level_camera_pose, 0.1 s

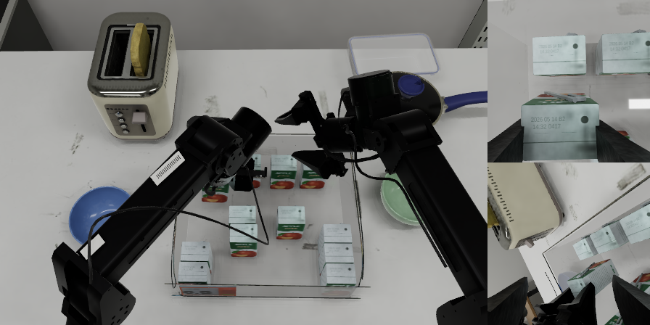R 72 691 449, -72 60 35, 44 78 -44, 73. L -62 768 409, -10 93 34, 99 12 -2, 50. Camera 898, -1 87 50, 100 1 0
R518673362428560535544578456073 L485692352490593534599512498050

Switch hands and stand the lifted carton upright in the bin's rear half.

R519675356432565533552575460074 L485699354492594533600509498039
